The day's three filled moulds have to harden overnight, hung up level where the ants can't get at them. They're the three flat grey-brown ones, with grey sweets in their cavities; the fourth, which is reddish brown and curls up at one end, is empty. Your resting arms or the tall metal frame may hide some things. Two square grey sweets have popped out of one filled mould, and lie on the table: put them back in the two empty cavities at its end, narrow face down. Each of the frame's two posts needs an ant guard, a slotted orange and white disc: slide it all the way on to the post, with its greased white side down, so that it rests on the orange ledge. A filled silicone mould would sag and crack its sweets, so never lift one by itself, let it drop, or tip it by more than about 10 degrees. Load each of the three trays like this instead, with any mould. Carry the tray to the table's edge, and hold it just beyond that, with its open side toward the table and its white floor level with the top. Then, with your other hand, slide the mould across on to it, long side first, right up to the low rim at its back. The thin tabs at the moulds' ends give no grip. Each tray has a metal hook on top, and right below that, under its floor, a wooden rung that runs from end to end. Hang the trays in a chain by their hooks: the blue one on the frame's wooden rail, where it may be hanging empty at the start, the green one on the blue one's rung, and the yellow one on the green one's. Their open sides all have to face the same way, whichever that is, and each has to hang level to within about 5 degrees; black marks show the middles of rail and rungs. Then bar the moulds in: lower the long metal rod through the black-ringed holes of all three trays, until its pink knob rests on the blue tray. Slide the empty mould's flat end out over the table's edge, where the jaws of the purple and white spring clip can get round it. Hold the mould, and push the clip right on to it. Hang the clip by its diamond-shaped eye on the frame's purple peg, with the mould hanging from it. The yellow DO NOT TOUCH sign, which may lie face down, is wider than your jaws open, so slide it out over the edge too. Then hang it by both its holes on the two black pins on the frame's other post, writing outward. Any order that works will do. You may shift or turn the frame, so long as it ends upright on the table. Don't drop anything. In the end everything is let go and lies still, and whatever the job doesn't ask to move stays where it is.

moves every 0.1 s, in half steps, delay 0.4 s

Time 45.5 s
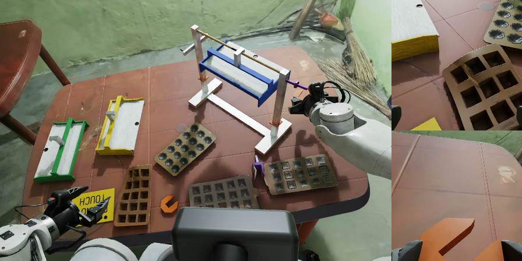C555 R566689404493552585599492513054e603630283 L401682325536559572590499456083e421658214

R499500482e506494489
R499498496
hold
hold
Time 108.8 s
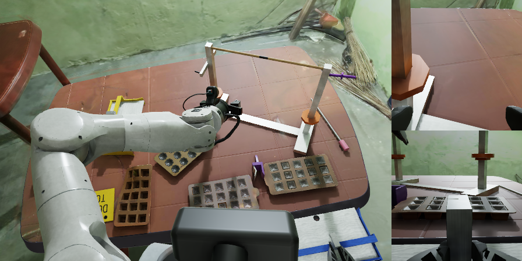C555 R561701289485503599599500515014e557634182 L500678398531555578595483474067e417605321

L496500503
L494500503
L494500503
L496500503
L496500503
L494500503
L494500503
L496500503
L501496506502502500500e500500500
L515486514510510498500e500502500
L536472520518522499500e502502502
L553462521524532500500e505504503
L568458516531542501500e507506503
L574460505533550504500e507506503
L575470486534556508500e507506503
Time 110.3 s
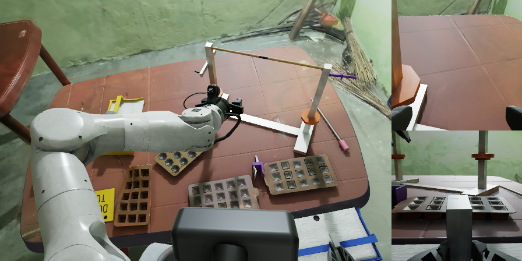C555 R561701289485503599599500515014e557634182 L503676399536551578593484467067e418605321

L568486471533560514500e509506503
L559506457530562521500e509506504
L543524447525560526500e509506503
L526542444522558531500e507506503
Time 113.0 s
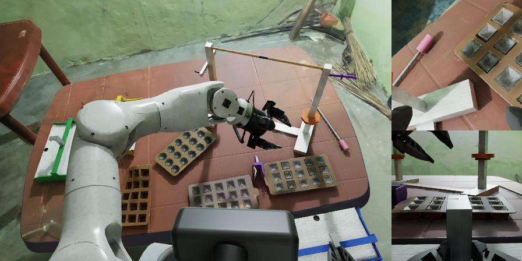C555 R561701289485503599599500515014e557634182 L544686362570570489445544429068e439608327

L499504506530534541500e577504486
L498494513527526538500e566504484
L495490515522518533500e556502484
L498490513516512521500e540502487
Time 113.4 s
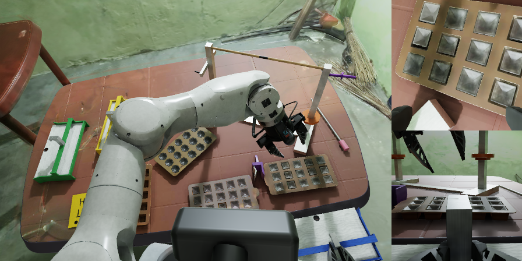C555 R561701289485503599599500515014e557634182 L547691356537592484410530468068e457609327

L496492511510506512500e523502492
L499496504503502506500e509500496
L500500500
hold
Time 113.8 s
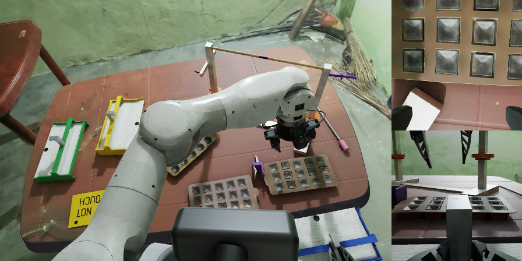C555 R561701289485503599599500515014e557634182 L547690357510600498401509489068e470610324

hold
hold
hold
L498512502500500500515
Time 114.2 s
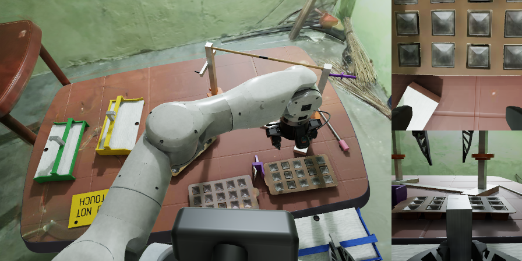C555 R561701289485503599599500515014e557634182 L547689358506600500401506491068e472610323

L498524502500500500515
L500530502500500500509
L502530502
L502518502
L502518502
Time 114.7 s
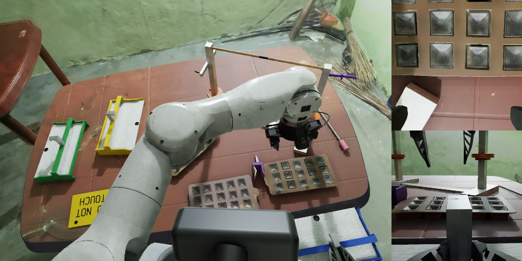C555 R561701289485503599599500515014e557634182 L546690358506600500401506491074e472610323

L502522502
L500530500
L502528502
L502518500
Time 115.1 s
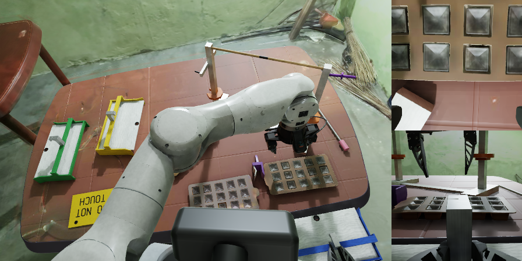C555 R561701289485503599599500515014e557634182 L546696359506600500401506491082e474613322

L502516502
L502522502
L502526500
L500526500
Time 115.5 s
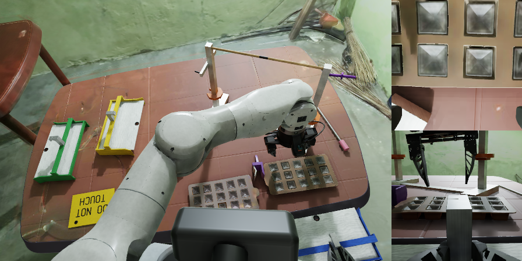C555 R561701289485503599599500515014e557634182 L546701359505600500401505491082e475616321

L502524502
L502524500
L502516500
L500508502
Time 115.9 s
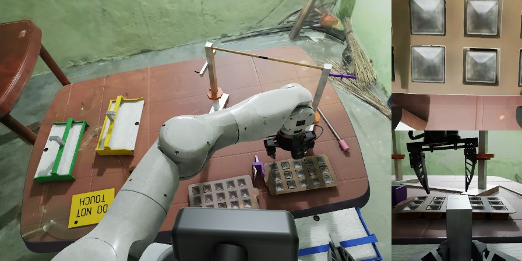C555 R561701289485503599599500515014e557634182 L546705359506600500401506491082e476618320

L502504502
L502506500
L502504489500498500500
L503500481
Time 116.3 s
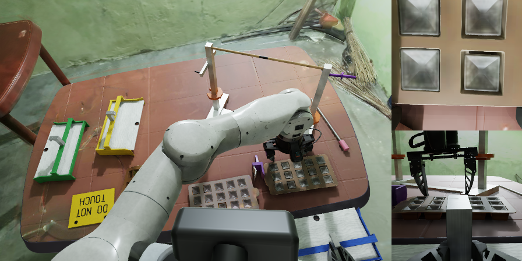C555 R561701289485503599599500515014e557634182 L546709359505600500401505490082e477621319

L500500478500496500500
L501498482
L500498480500496498500
L501498482
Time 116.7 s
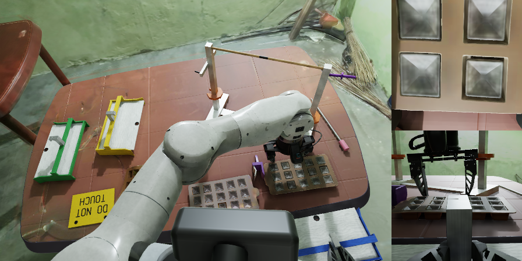C555 R561701289485503599599500515014e557634182 L547710358505600500401505490082e477621319

L501498484
L504498489500500500500
L504498489
L504498487
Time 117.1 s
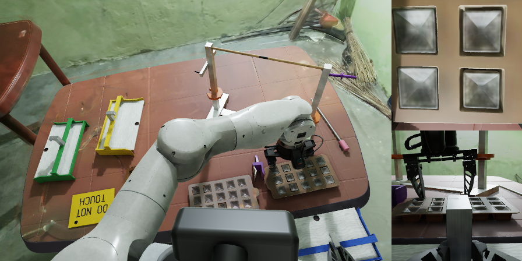C555 R561701289485503599599500515014e557634182 L546711354506600501401506486082e474621321

L504498487
L502500489
L503500491
L503500491
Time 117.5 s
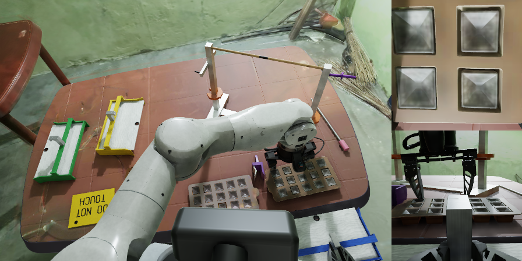C555 R561701289485503599599500515014e557634182 L546710352506600501401506485082e473620321

L501498492
L501498492
L503500491
L503500491
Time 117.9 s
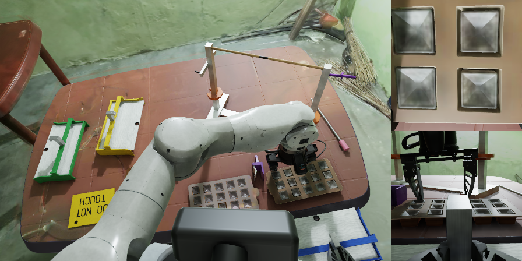C555 R561701289485503599599500515014e557634182 L547710350506600501401506486082e473620322

L502500489
L502500489
L503500491
L501498492
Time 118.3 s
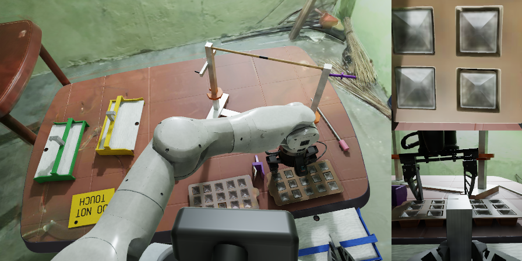C555 R561701289485503599599500515014e557634182 L547710349506600501401506486082e472620322

L500498490
L501500494
hold
hold
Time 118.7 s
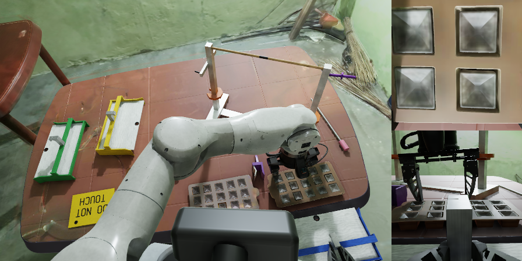C555 R561701289485503599599500515014e557634182 L547710347506600501401506486082e472620322

hold
R499502504
R499502508
R502502510
R501502508e480510502
R499502508e476512502
R506502509
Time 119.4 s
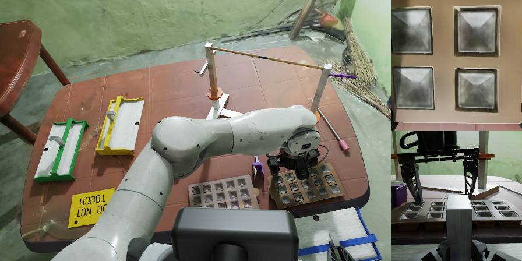C555 R561701290485503599599500515014e556634183 L547710346506600501401506486082e472620322

R503502508
R501502506498500500490
R501502506e480506502
R501498506e476508502
